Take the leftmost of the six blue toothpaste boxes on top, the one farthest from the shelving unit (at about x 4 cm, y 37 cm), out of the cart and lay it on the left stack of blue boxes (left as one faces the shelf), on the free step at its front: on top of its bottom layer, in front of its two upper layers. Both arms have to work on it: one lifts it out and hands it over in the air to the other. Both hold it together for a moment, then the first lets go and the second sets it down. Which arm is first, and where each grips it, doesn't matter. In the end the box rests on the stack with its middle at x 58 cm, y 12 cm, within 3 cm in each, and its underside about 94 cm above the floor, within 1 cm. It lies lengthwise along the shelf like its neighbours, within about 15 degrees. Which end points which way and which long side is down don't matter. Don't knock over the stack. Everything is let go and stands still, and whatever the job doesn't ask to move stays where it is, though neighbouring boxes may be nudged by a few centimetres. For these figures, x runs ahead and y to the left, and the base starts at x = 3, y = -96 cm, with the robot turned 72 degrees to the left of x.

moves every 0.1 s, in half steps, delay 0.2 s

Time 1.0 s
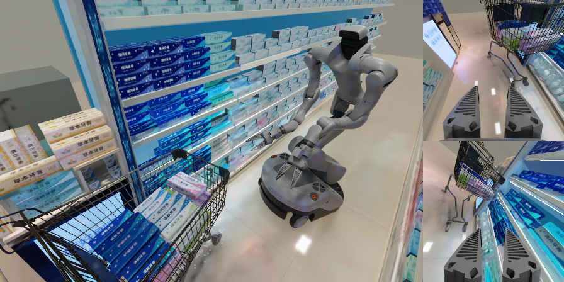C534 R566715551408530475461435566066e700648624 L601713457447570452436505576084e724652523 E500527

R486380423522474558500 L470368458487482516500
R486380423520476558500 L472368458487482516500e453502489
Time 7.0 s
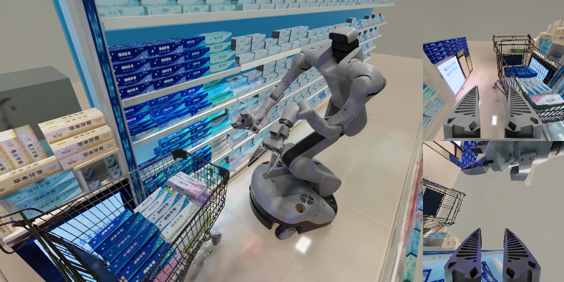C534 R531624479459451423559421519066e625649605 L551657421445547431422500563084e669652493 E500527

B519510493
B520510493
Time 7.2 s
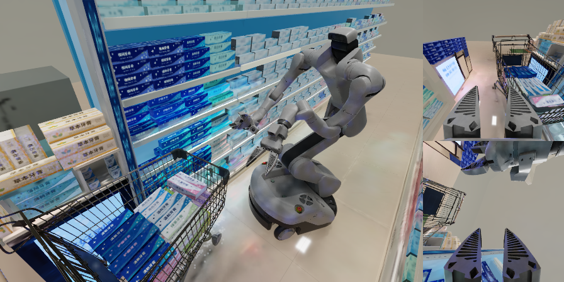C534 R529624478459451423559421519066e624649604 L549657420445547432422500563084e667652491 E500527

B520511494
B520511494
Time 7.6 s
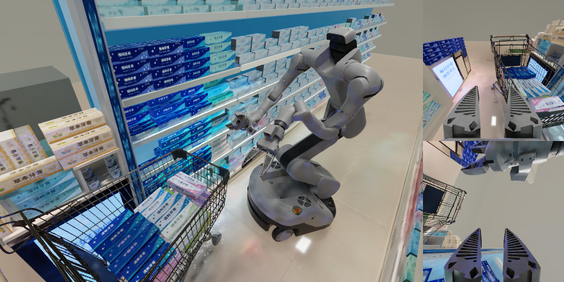C534 R524624477458451424559421518066e621649601 L543657419444547432423500564084e663652488 E500527

B519510493
B519510493
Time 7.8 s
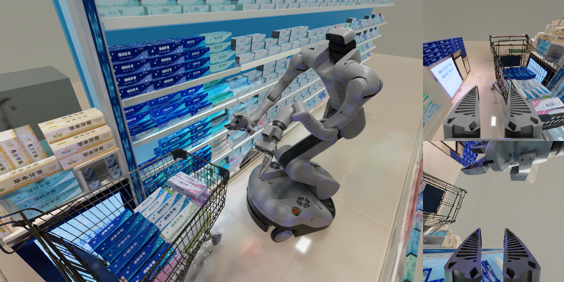C534 R522624476458451424559421517066e619649599 L541657418443547433424500564084e661652486 E500527

B519510493
B519510494
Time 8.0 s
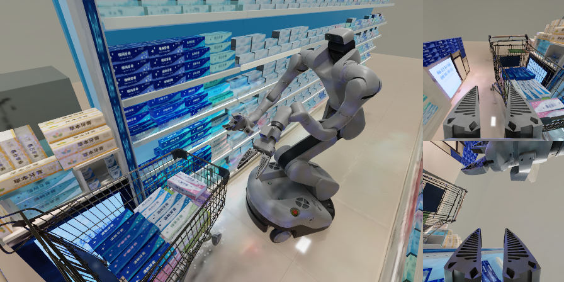C534 R520624475457451424559421517066e618649598 L538657417443547433424500565084e659652484 E500527

B519510494
B519510494
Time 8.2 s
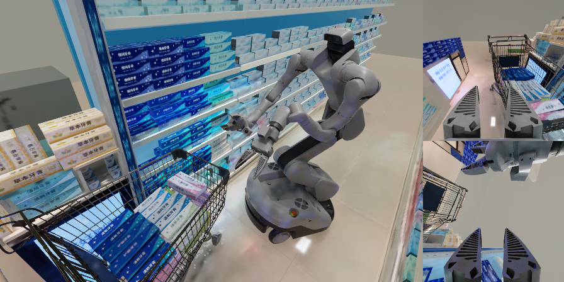C534 R518624475457451424559421517066e616649597 L536657416442547433424500565084e657652483 E500527

B519510494
B519510494
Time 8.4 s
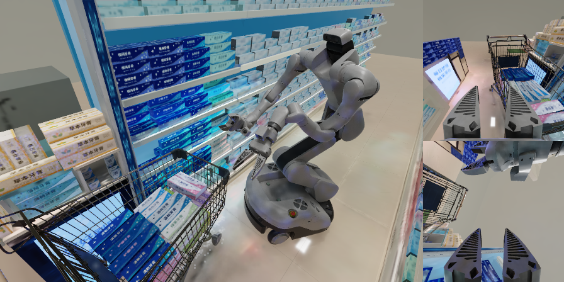C534 R515624474456451425560421516066e615649596 L533657415442547434425500566084e654652481 E500527

B519510494
B520510494
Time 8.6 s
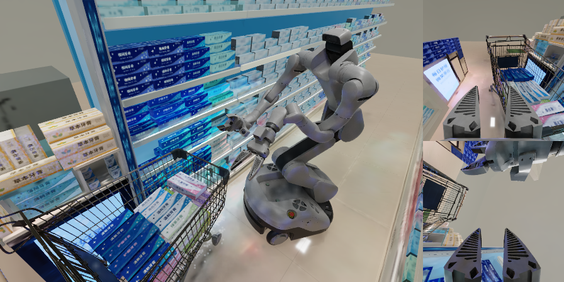C534 R513624473456451425560421516066e613649594 L531657414442547434425500566084e652652480 E500527

B520510493
B520510493
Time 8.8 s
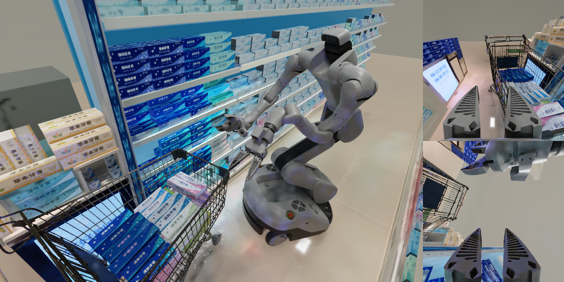C534 R511624473455451425560421516066e612649593 L528657414441547434426500567084e650652478 E500527

B519510494
B519510494
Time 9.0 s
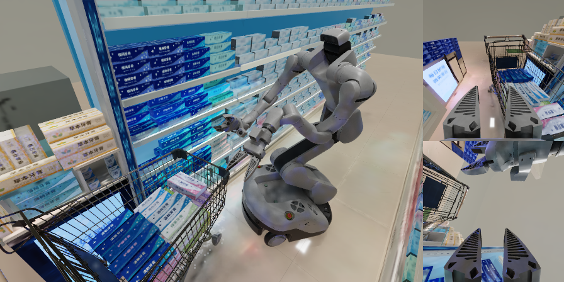C534 R509624472455451425560421515066e610649592 L525657413441547435426500567084e648652477 E500527

B519510494
B519510494
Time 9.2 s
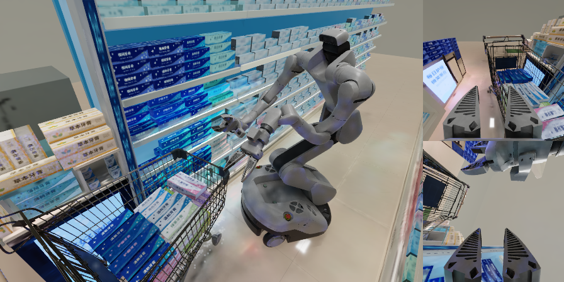C534 R506624472454451426560421515066e609649591 L523657412440547435426500568084e646652475 E500527

B519511494
B519511493
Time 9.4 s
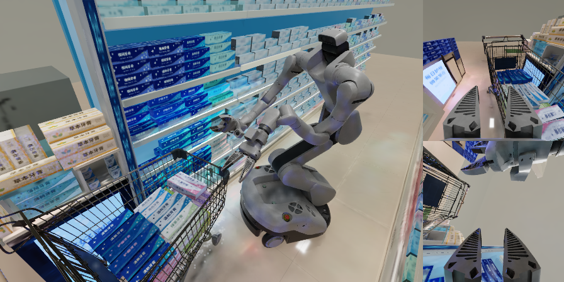C534 R504624471454451426560421514066e607649589 L520657411440547436427500568084e643652474 E500527

B519511493
B519510494
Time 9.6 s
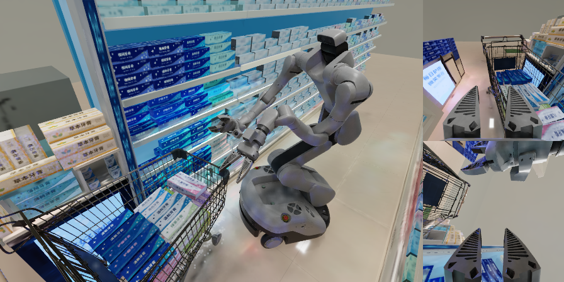C534 R502624470453451426560421514066e606649588 L518657411440547436427500569084e641652472 E500527

B519510494
B519510494
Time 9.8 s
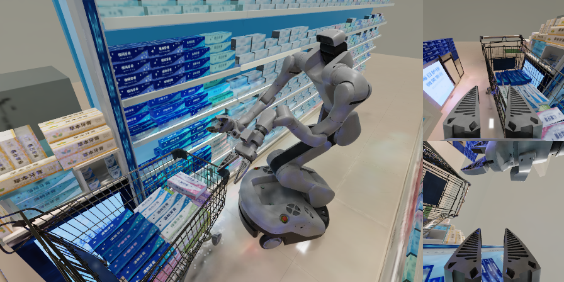C534 R500624470453451427560421514066e604649587 L515657410439547436428500569084e639652471 E500527

B519510494
B519510494
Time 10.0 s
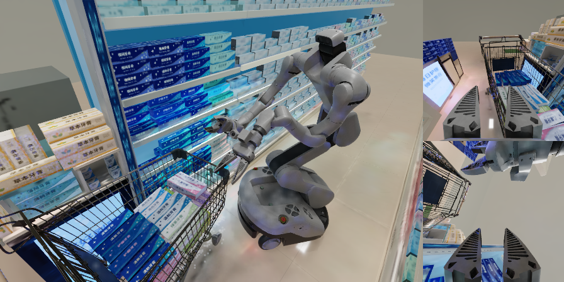C534 R498624469452451427560421513066e603649585 L512657409439547437428500569084e637652469 E500527

B519510493
B519510493
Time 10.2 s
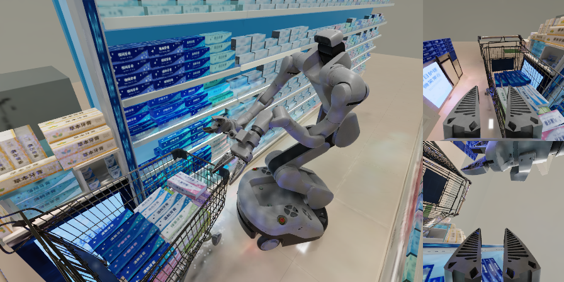C534 R495624468452451427560421513066e601649584 L510657409439547437429500570084e635652468 E500527

B519510493
B519510494
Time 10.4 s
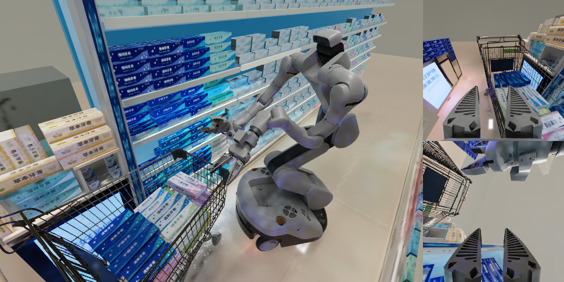C534 R493624468452451427560421513066e600649583 L507657408438547437429500570084e632652467 E500527

B519510494
B519510494
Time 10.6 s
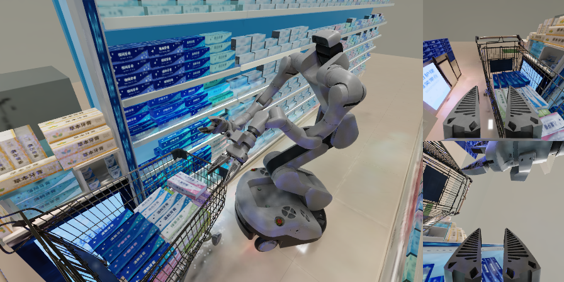C534 R491624468451451428561421512066e598649582 L504657408438547438429500571084e630652465 E500527

B520510494
B520510494
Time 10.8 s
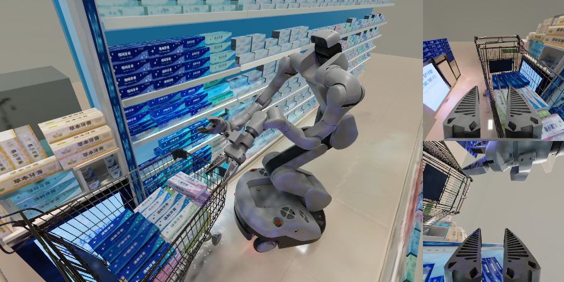C534 R489624467451451428561421512066e597649581 L502657407437547438430500571084e628652464 E500527

B520510494
B519511493
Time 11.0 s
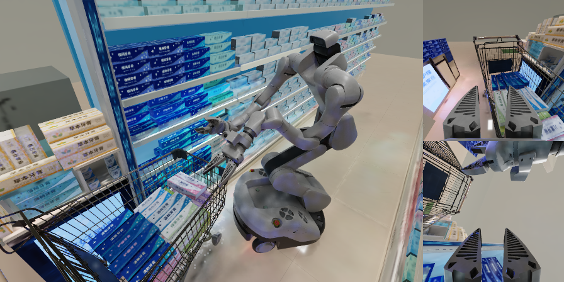C534 R486624466450451428561421511066e595649580 L499657406437547439430500572084e625652463 E500527

B519511493
B519511494
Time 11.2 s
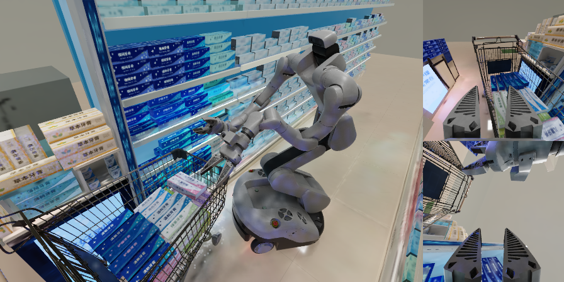C534 R484624466450451429561421511066e593649578 L497657406437547439431500572084e623652461 E500527

B519510494
B519510494
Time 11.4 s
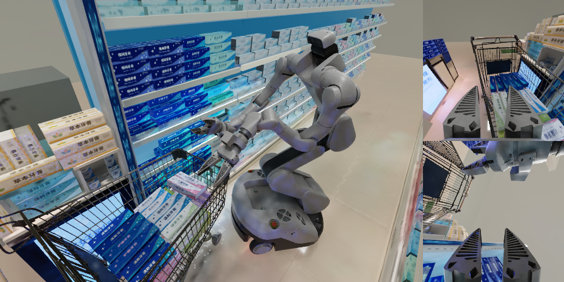C534 R482624465449451429561421511066e592649577 L494657405436547439431500573084e621652460 E500527

B519510494
B519510494
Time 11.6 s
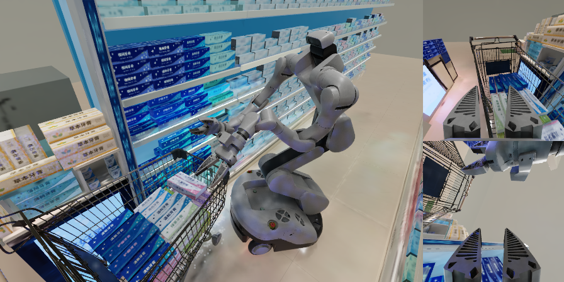C534 R479624465449451429561421510066e590649576 L491657405436547440432500573084e619652458 E500527

B519510494
B519510494
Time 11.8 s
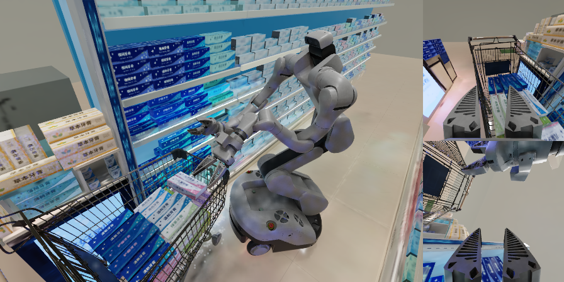C534 R477624464448451430561421510066e589649575 L489657404436547440432500573084e616652457 E500527

B519510493
B519510493
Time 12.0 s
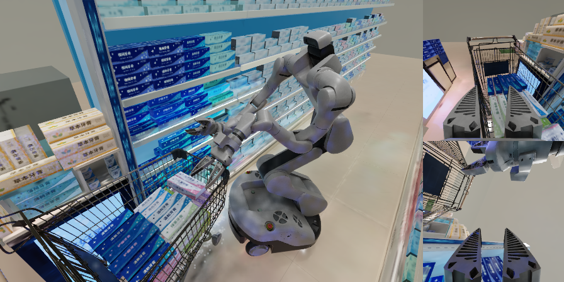C534 R475624464448451430561421510066e587649574 L486657404435547440432500574084e614652456 E500527

B519510493
B514508496
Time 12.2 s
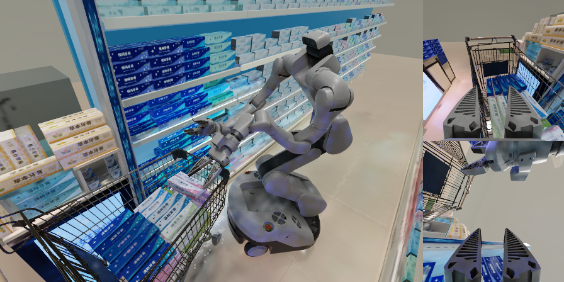C534 R473624464448451430561421509066e586649573 L483657403435547441433500574084e612652455 E500527

B510506498
B506504499
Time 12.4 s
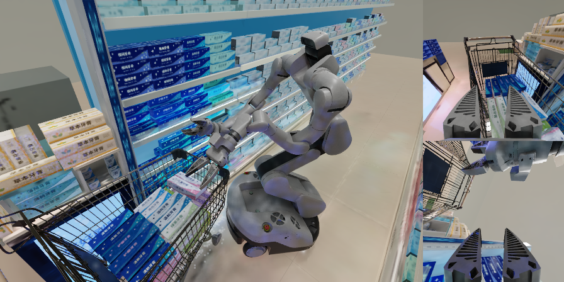C534 R470624463447451431561421509066e584649572 L481657403434547441433500575084e609652454 E500527

hold
hold
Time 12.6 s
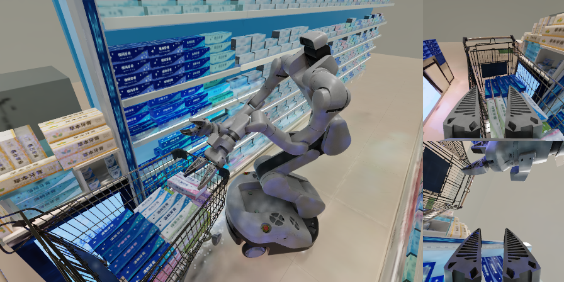C534 R469624463447451431561421509066e583649571 L479657402434547441434500575084e608652453 E500527

hold
hold
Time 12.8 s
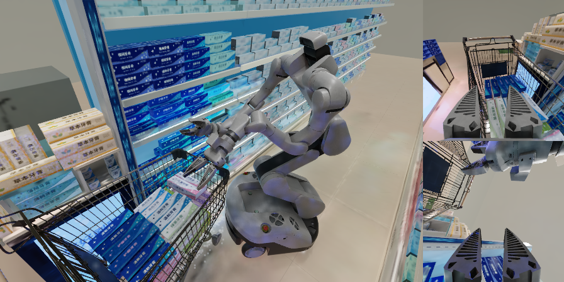C534 R469624463447451431561421509066e582649571 L479657402434547441434500575084e608652453 E500527

L493518489504500497474
L485538478507498493474
L472566466514496486489
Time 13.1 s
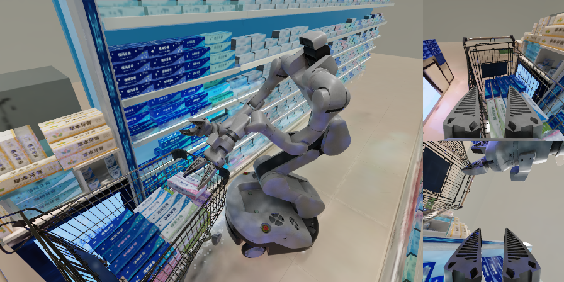C534 R469624463447451431561421509066e582649571 L479657401435548442433500575077e607652452 E500527

L461586457518496482500
L451592454520496480500
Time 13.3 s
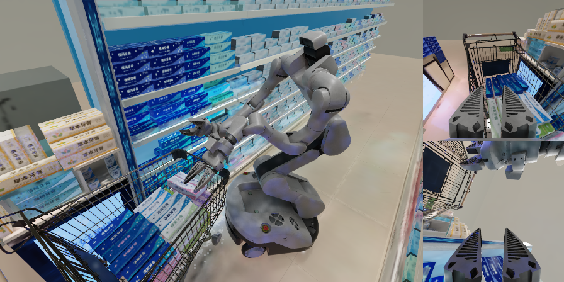C534 R469624463447451431561421509066e582649571 L477662398437552442432500574056e604651452 E500527

L447596451523494479500
L445594453520494480500
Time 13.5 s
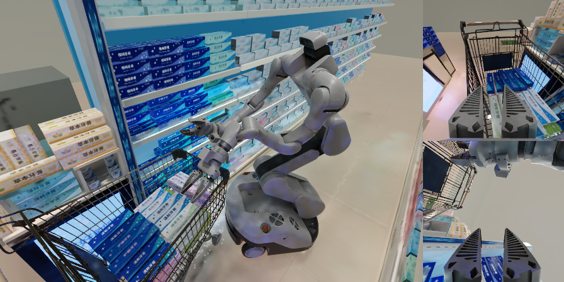C534 R469624463447451431561421509066e582649571 L474672392443560444431501572057e597650450 E500527

L443590455520496484500e421466436
L448588447518494486500e432464427
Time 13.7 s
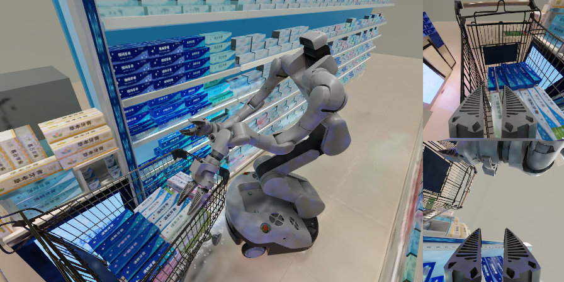C534 R469624463447451431561421509066e582649571 L470683386450569448429501570057e588647447 E500527

L459582435512492485500
L464568449509494491500
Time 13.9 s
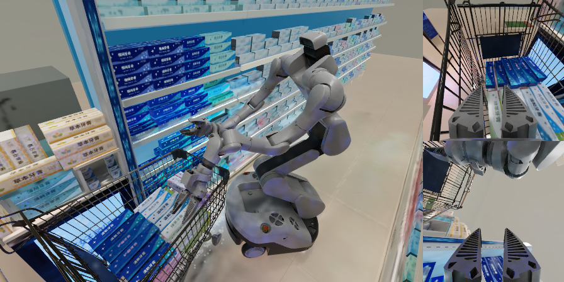C534 R469624463447451431561421509066e582649571 L465693382454575453428500569057e580644441 E500527

L469556460507496495500
L477542471505496495500
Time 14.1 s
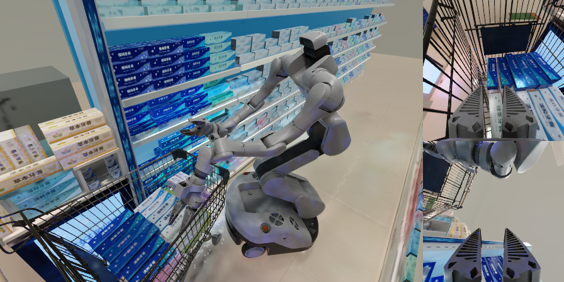C534 R469624463447451431561421509066e582649571 L461702376459579454426501567057e575640435 E500527

L485528478504496497500
L489510489
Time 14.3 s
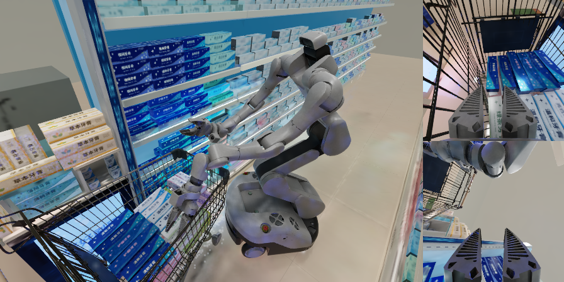C534 R469624463447451431561421509066e582649571 L459708373462581456425501566057e571637431 E500527

L497502494
hold
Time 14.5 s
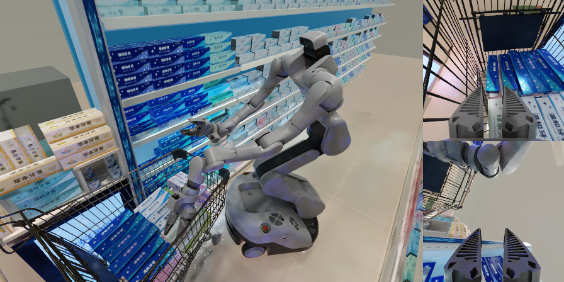C534 R469624463447451431561421509066e582649571 L457710371463582456424500565057e569635428 E500527

hold
hold
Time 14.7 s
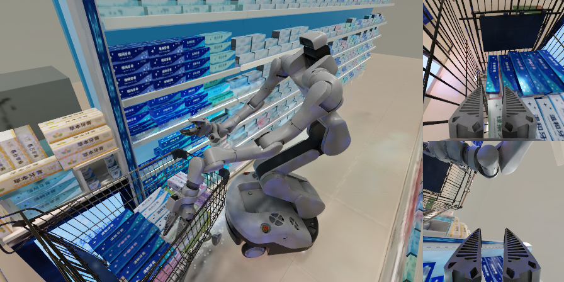C534 R469624463447451431561421509066e582649571 L457710371463582456424500565057e568634428 E500527

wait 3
L495508493
L491514487
L485522476
L480528469
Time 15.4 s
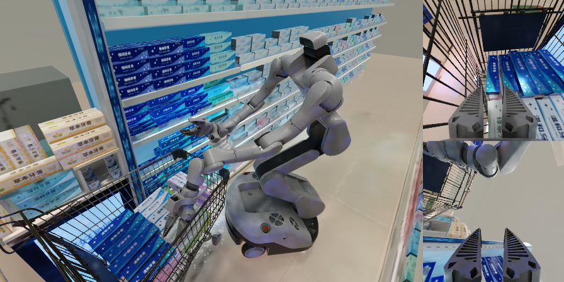C534 R469624463447451431561421509066e582649571 L456711370463582457424500565057e568634427 E500527

L481528472
L483526478
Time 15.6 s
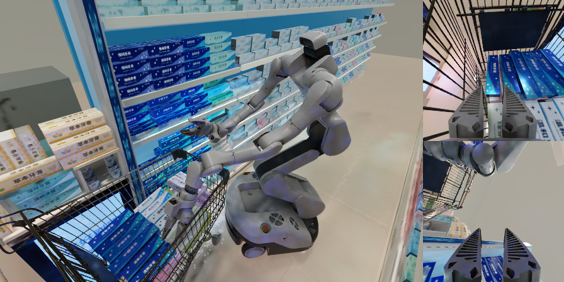C534 R469624463447451431561421509066e582649571 L455714368463582457424500565057e566632424 E500527

L488524486
L493520491
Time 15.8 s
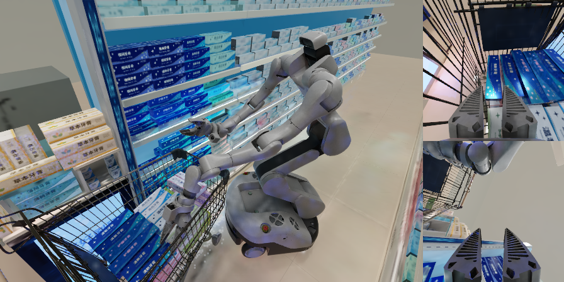C534 R469624463447451431561421509066e582649571 L453718366463582457424500565057e564629421 E500527

L497520496
L496522498
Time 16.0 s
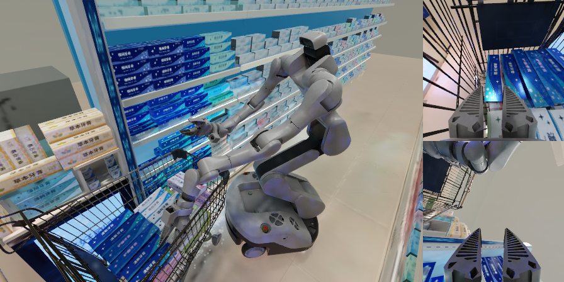C534 R469624463447451431561421509066e582649571 L452720364463582457424500565057e563626419 E500527

L496522500
L496520500
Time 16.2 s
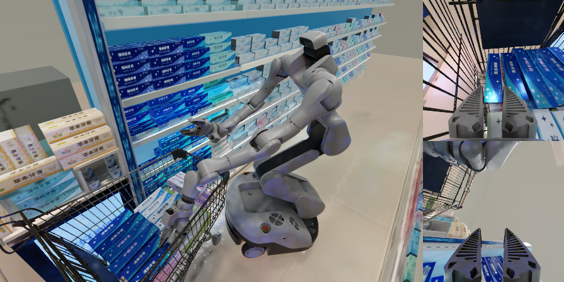C534 R469624463447451431561421509066e582649571 L452723364463582457424500565057e562625418 E500527

L496518500
L498516500
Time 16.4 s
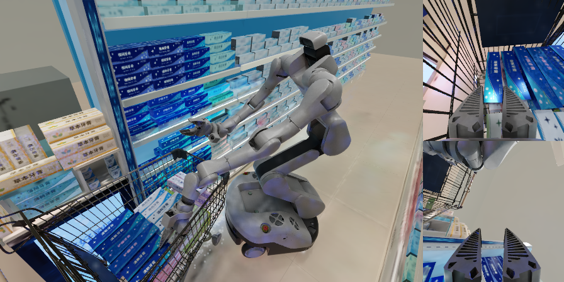C534 R469624463447451431561421509066e582649571 L452725364463582457424500565057e561622416 E500527

L500508500
Le489480491
